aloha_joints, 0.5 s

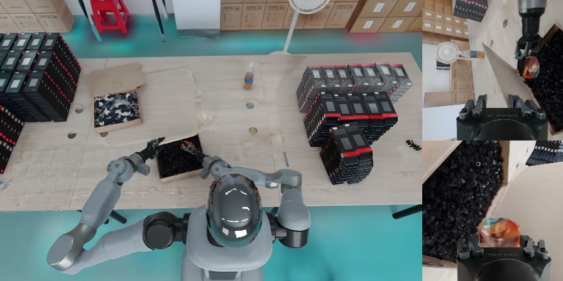R joints -23 75 -59 82 -59 -25 -11, 545 200 117, 70 65 -30, -2 44 90, 72. L joints 127 -20 -75 -120 14 -12 22, 475 298 296, 74 -49 -47, -44 17 -88, 43. Camera -149 49 1437, 48 0 -88, -1 -100 -1
[2.208, -0.346, -1.313, -2.100, 0.236, -0.209, 0.388, 0.42, -0.407, 1.303, -1.022, 1.439, -1.032, -0.444, -0.190, 0.71]

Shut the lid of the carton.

[2.211, -0.350, -1.310, -2.103, 0.239, -0.208, 0.386, 0.41, -0.694, 1.284, -0.630, 1.495, -0.553, -0.287, -0.086, 0.57]
